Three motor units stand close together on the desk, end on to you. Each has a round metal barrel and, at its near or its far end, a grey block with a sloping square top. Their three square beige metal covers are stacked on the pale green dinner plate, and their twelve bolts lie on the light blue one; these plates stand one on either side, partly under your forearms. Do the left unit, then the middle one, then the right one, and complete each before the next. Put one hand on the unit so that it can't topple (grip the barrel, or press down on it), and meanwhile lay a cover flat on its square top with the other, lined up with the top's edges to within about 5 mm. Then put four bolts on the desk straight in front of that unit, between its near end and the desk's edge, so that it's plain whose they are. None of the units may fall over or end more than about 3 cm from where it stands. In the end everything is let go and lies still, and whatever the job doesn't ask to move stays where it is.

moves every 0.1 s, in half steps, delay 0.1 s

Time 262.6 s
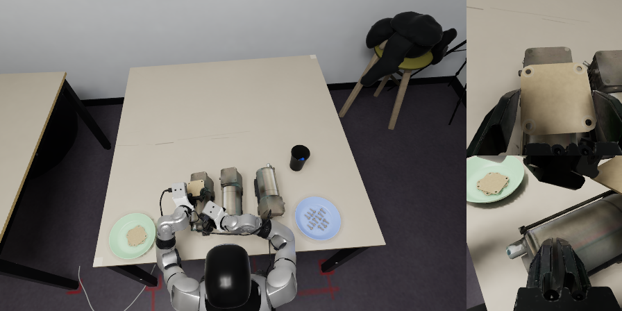C560 R468764334423551538544500590004e544750311 L464754359515549586596474498070e443760294

R502512496 L514498503
R502510496 L510498503
R502512494 L506500502
R502512494
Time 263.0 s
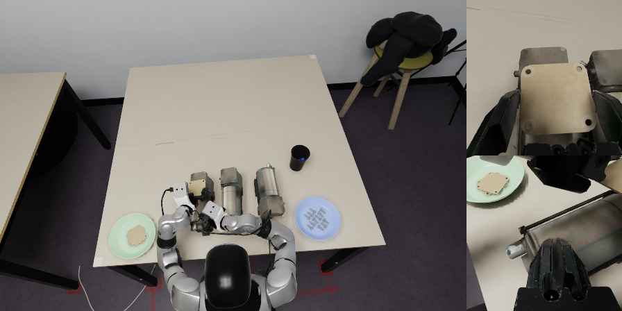C560 R468764334423551538544500590004e544750311 L465754359516549585596474497070e443760294

R502512496
R502512494
R502512494
R502512494 L496502524
R502510494 L493502542
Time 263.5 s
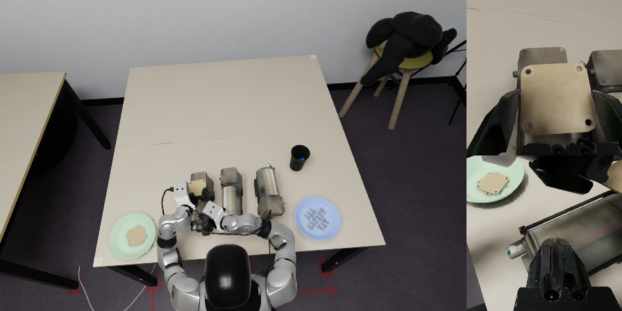C560 R468764334423551538544500590004e544750311 L466753360517549586596473496070e444759295

R502512494 L488506547498498502490
R502512496 L489516539
R502510496 L492518531
R502510494 L492514527
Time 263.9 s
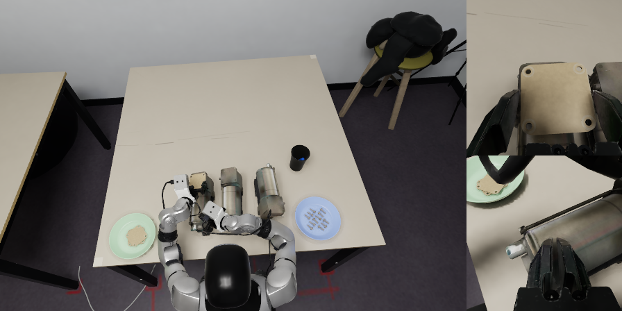C560 R468764334423551538544500590004e544750311 L465755368517550585596473497070e444756297

R502512494 L492508523
R502512496 L492506519
R502510496 L493502513
R502512494 L495504508
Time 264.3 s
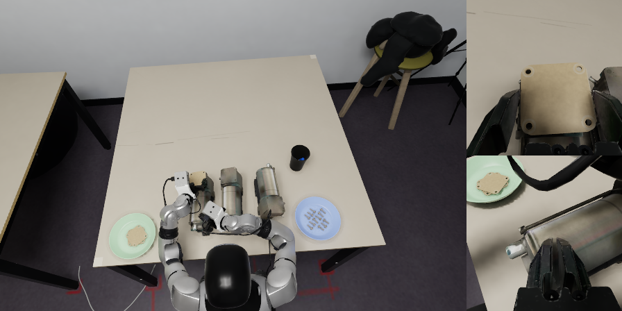C560 R468764334423551538544500590004e544750311 L464757371517551585596473497070e445756298

R502512494 L496506506
R502510496 L498510506
R502512494 L498510504
R502512496 L498504502
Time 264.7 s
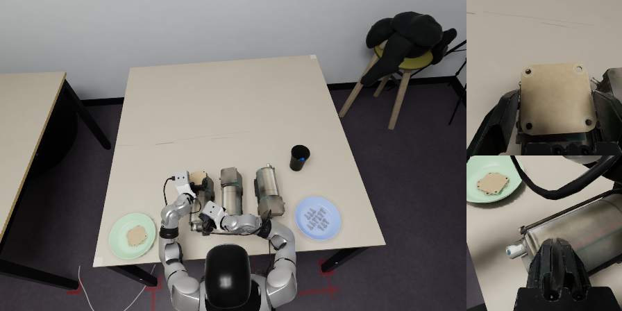C560 R468764334423551538544500590004e544750311 L464759372516550585596473497070e445756298

R502510496 L498500502
R502512494
R502512494
R502512496
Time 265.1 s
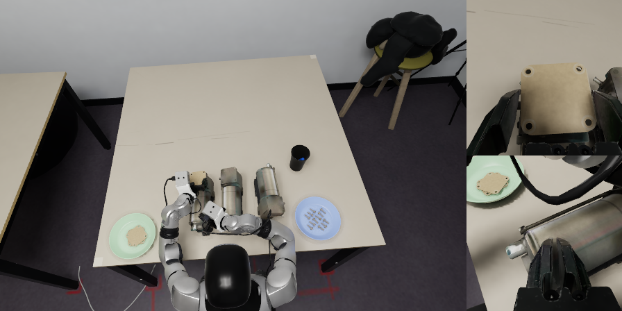C560 R468764334423551538544500590004e544750311 L464759372516550585596474497070e445756298

R502510494
R502512494
R502512494
R502510496 L500498500500498500514
R502512494 L500498500500498500512
R502512496 L500498500500498500510
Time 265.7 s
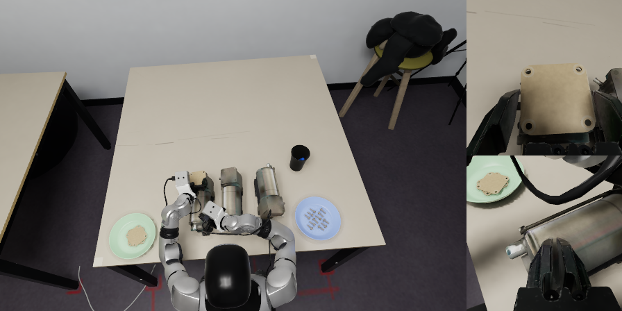C560 R468764334423551538544500590004e544750311 L464759372515550585596474498075e445756298

R502510496
R502512496
R502512494
R502510494
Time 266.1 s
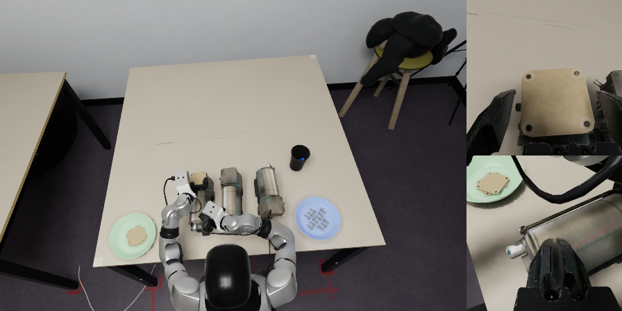C560 R468764334423551538544500590004e544750311 L464759372515550585597474499081e445756298

R502510496 L498492498
R502512496 L496482498
R502512496 L496470498
R502512494 L494464500
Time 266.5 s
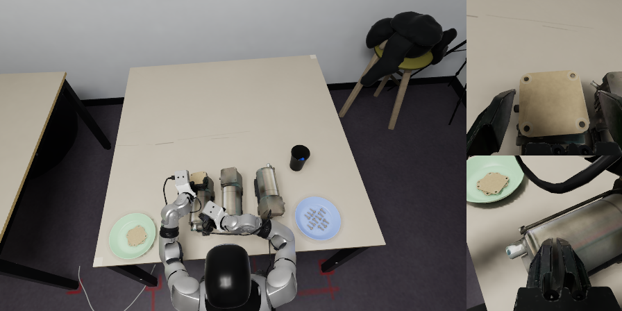C560 R468764334423551538544500590004e544750311 L464756372515549586596474498081e445755299

R502510494 L494478500
R502512494 L494496500
R502512496 L494504500
R502510496 L496504500
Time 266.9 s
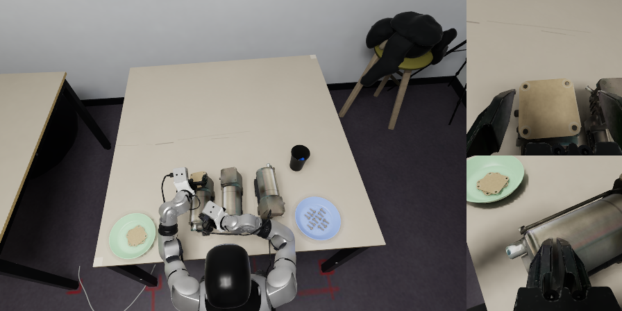C560 R468764334423551538544500590004e544750311 L464752372515550586596474498081e445752300

R502510494 L496502500
R502512494
R502512496
R502510496
R502512494
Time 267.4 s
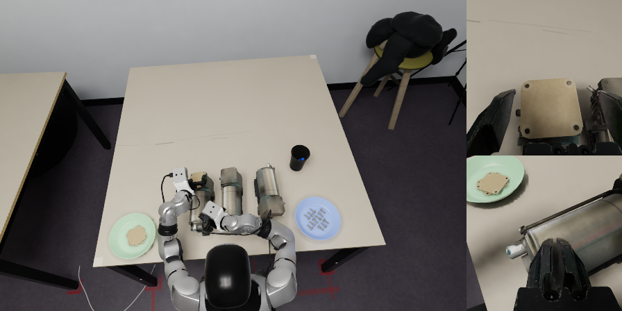C560 R468764334423551538544500590004e545750311 L463752372515550585596474498081e445752300

R502512494
R520490496 L487504491500502500500
R541472495496500496500 L471506482
R561462489496504498500 L462512475500506502500
R561452485498506504500 L462516475498508504500
R566462477498504506513 L460518475498508506500
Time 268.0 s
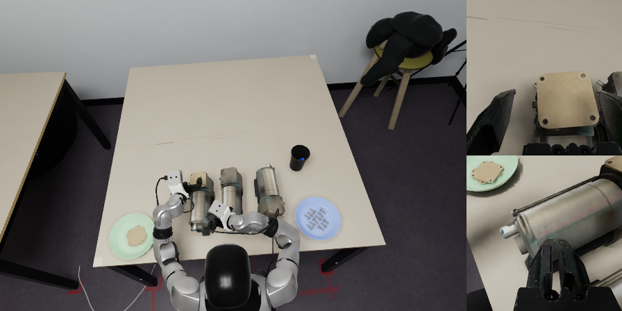C560 R477762334426556539546499589004e550748310 L458754369516551585597475497081e441753297

R568470477498504504513 L460520475498508506500
R570478477500506504508 L458522475498506504500
R568480479500506504500 L458522475498506504500
R568484481502504506500 L456520474500506504500
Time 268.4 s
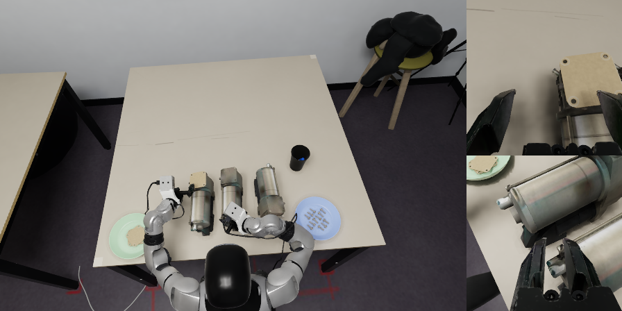C560 R491759331429557541550499587016e561746305 L450758364519554582597477493081e435752291

R568484483502502506500 L454518474500506506500
R569488485502506504500 L454518474502504506500
R571488494504510502500 L456518474502504504500
R571488496502512502500 L456516474502502504500
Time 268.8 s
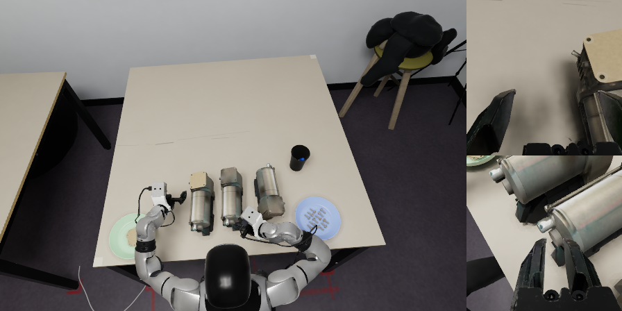C560 R507761327432560542554502584016e574745293 L442764358520556580597480489081e429751283

R572488500504514502500 L454514476502502506500
R574488504504516502500 L454514474502502506500
R576490506504518500500 L452514474502502506500
R577490510504518498500 L450514474502502506500
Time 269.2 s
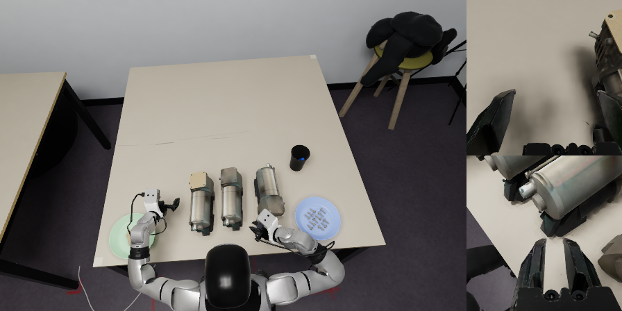C560 R520762325436562546562505579016e580744280 L435768353521558579598482487081e426750276

R579496510504518496500 L450514474502502506500
R579498510504518496500 L450514474502500506500
R581502512502518496500 L450514472504500506500
R583504513500518496500 L448514472504500506500
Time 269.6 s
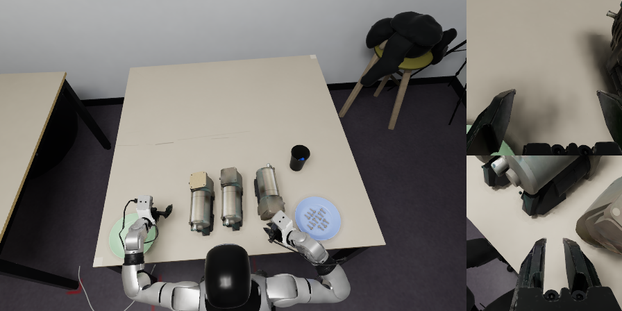C560 R534764324443564551569505572016e582745269 L427772348521559578598484485081e424749270

R585506513500518496500 L448512472503500508500
R585508515500518496500 L448510472503500508500
R585508515502518494500 L448512470501500508500
R583512515500516494500 L446512470501500508500
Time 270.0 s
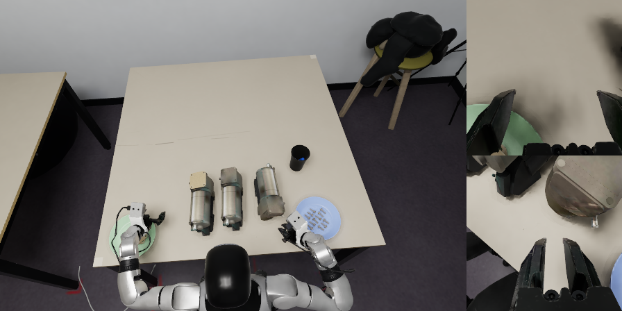C560 R546767325449567553576506565016e582744263 L421775343521560577598486484081e423748265

R583514515500516494500 L446512470501498508500
R583516515500516494500 L448514468501498510500
R583518515499514492500 L448514468501500510500
R581522514499514492500 L449514466501500510500
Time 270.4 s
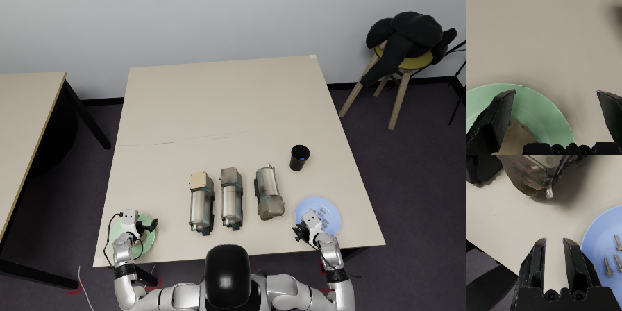C560 R562771327457570557582505556016e582743259 L413779337519561577598489484081e423747261

R581524512497514492500 L447516466501498510500
R581528512497514492500 L449518464501498510500
R581530512497514492500 L451520464499500510500
R554518508498510494500 L466514473499500508500
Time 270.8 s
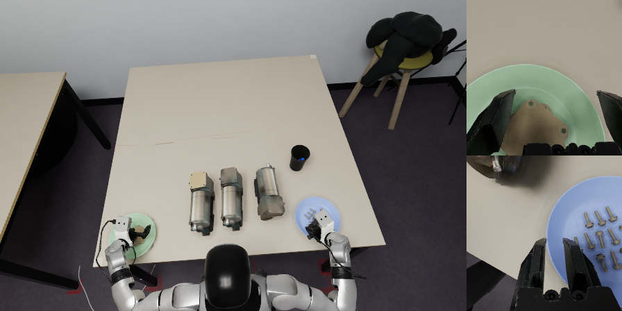C560 R576777329465574558587503549016e582742260 L405782331517561578598493483081e423747259

R548518506498508494500 L470516474498500506500
R544518507498508494500 L472522472496500506500
R547520510498508494500 L468522471496498506500
R534512505498506494500 L478516478498498506500
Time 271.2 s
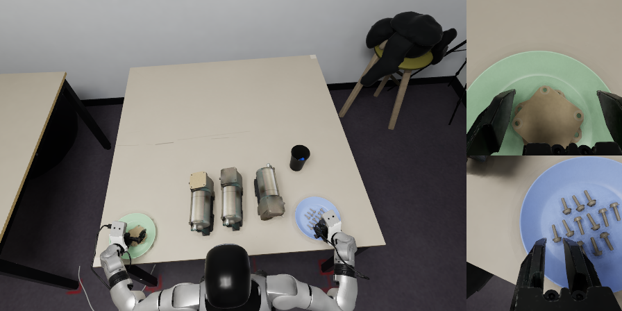C560 R582780330469575558590503544016e582742262 L402784329516561578598496483081e423748259

R526512502 L481516482
R522512502 L485516483
R522512504 L483518483496500504500
R518512501502502498500 L485516483496500504500
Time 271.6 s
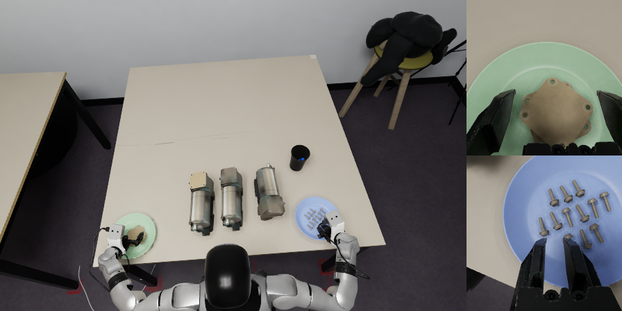C560 R586783330471576558591502542016e582743264 L399786327515561578599497483081e423749259

R516510501 L485516483496500504500
R514508503 L487516483
R516508503502502496500 L487514485
R514508501 L487514485
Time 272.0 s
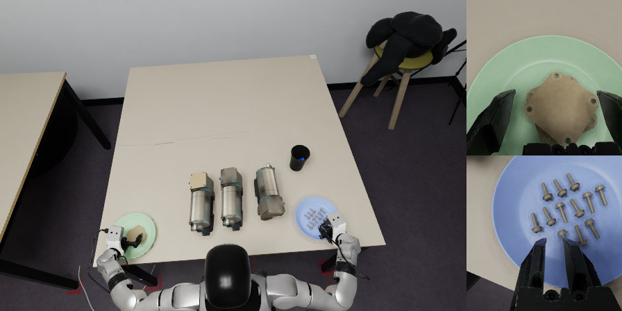C560 R589786330472577558591502541016e582744264 L398787326515561578598498483081e423749260

R512504501 L489512485
R508498503 L493510487496498504500
R506494502 L495508488
R504494504 L497506490
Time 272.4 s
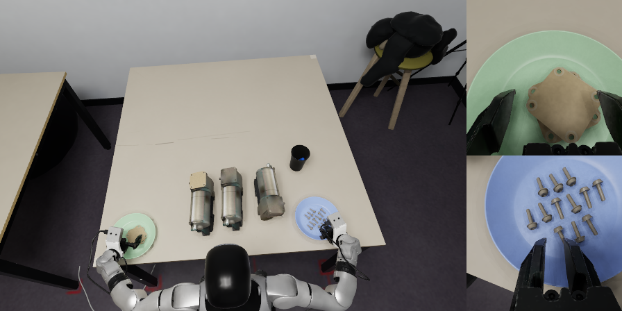C560 R590788330473577558591502540016e582744265 L397788325515562577598498482081e423750260

R504494502 L495504492
R504494502 L495504492
R504494502 L494502494
R502494502 L496502496
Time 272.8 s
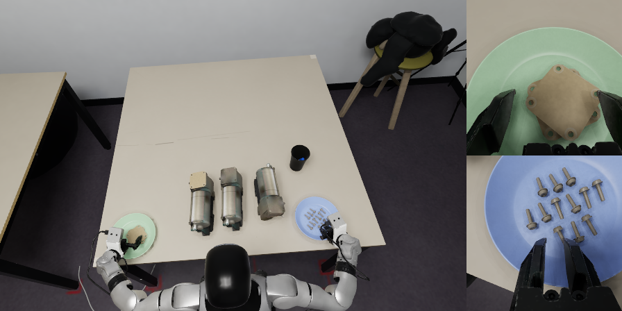C560 R590787330473577558591501541016e582744265 L397789324515563577598499482081e423749260

R502496502
hold
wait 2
R488502525500494500500
R478506546500490500500
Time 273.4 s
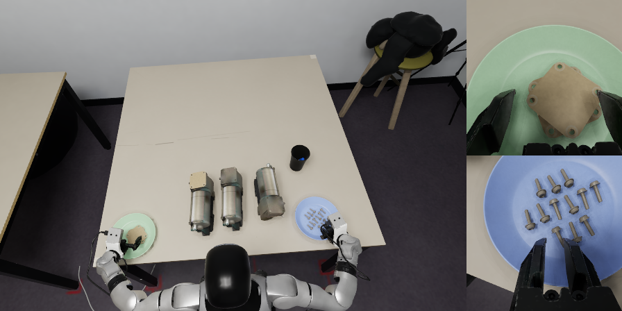C560 R589786332473576559591500542016e582744266 L397789324514563577599499483081e423749259

R483512533496492500500
R490528519492492499500
R490528519494490500500
R488526527496490500500
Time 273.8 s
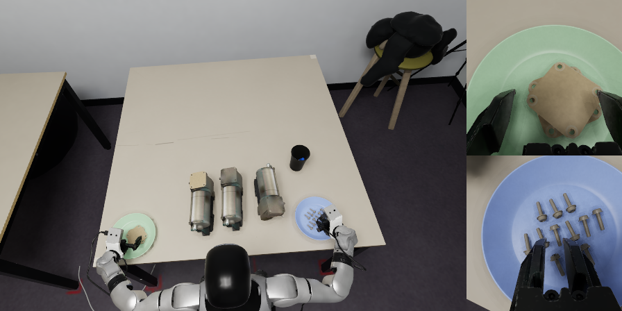C560 R586787339469575558589500546016e581745272 L397789324514563577599499483081e423749259

R491528511494492500500
R494528506494496500500
R494528504
R494524506
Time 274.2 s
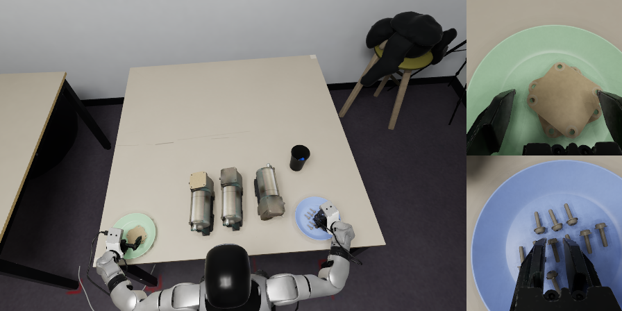C560 R585791342467576556587501550016e580747278 L397789324514563577599499483081e423749259

R494522506
R496518504
R496518502
R496520500
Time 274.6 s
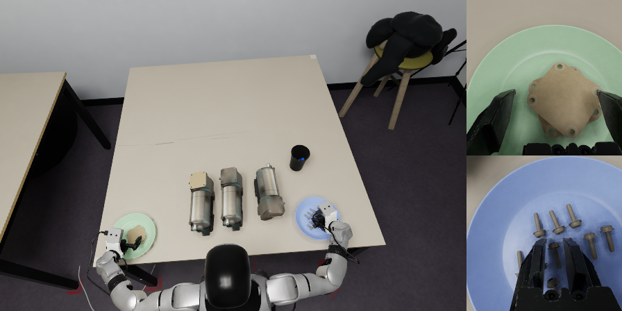C560 R584794343467576556587501550016e579749280 L397789324514563577599499483081e423749259

R496516502
R496510502
R496506502
R496506500
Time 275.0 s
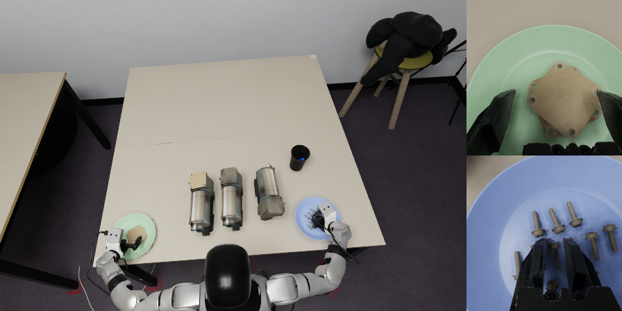C560 R584795343467576555587501550016e578749280 L397789324514563577599499483081e423749259

R496504500
R496504500
R496504500
hold
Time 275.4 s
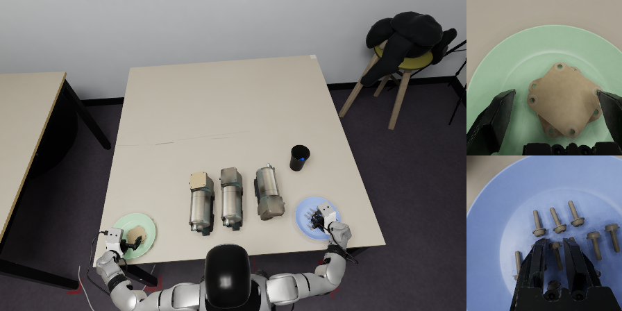C560 R584796343467577555587501550016e578749280 L397789324514563577599499483081e423749259

hold
R498500500500498500483
R498500500500500500483
R498500500500500500490
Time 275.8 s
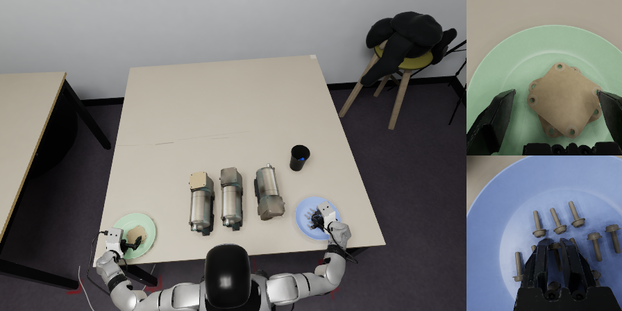C560 R584796343467577555587501550011e578750280 L397789324514563577599499483081e423749259

R500500500500500500490
R502500500500500500490
R502488500
R500476500
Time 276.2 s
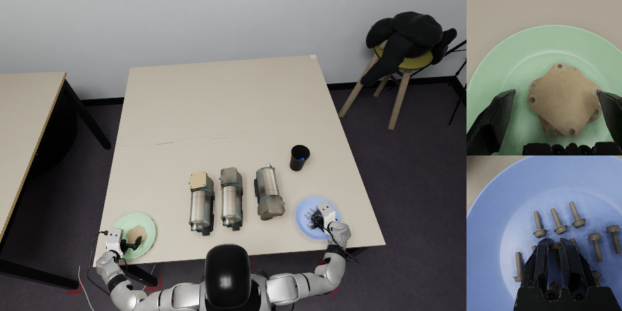C560 R584796343467577555586501550011e578749280 L397789324514563577599499483081e423749259

R498448500
R498424502
R496442504
R494472504
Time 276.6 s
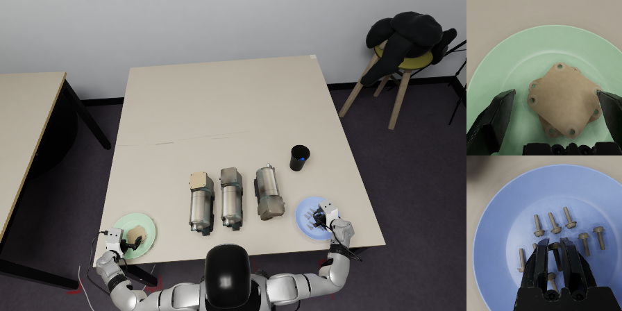C560 R585788343469578554586499550011e580745279 L397789324514563577599499483081e423749259

R496492502
R498492502
R498492502
R498494502
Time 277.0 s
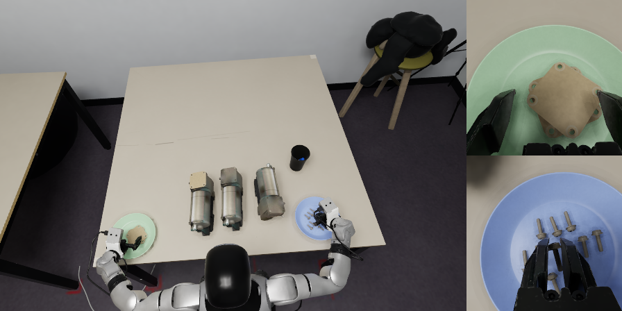C560 R584786343468577555586500550011e581744278 L397789324514563577599499483081e423749259

R500496500
hold
hold
hold
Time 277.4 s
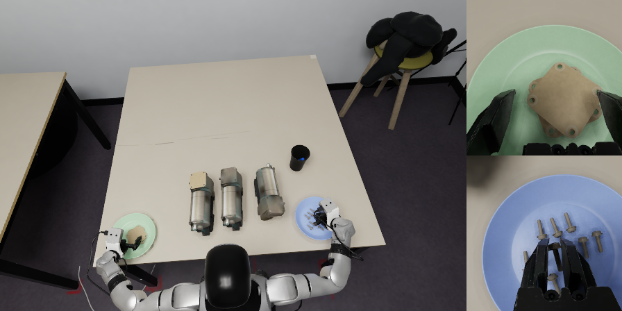C560 R584785343467577555586501550011e581744277 L397789324514563577599499483081e423749259

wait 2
R477486490502498500490
R455470480
R434462477506494502490
R425460480509492507490
R425464480509490507490
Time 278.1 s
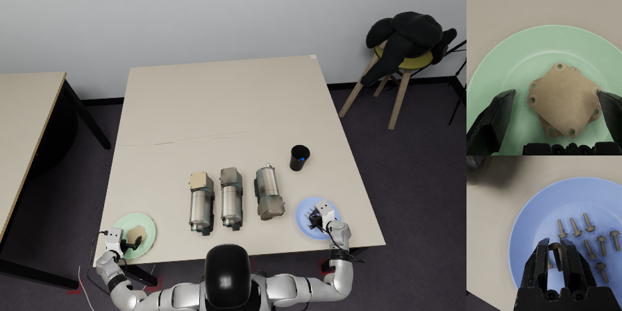C560 R575781338465577554585501553011e582742271 L397789324514563577599499483081e423749259

R425468480510490505490
R425472478508490505490
R424478476508492505490
R426482476506492504490
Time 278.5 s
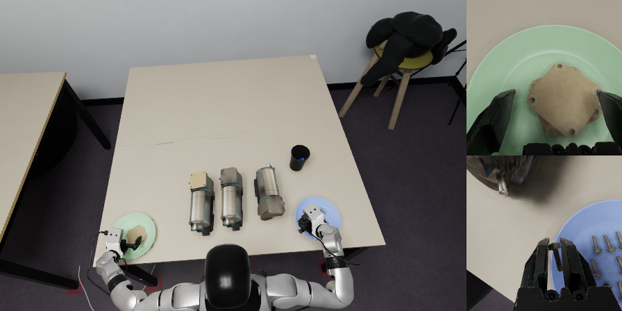C560 R564777334460574555582501558011e583743267 L397789324514563577599499483081e423749259

R426486474506492504490
R426490474504492504490
R426492472504492504490
R424496474502492502490
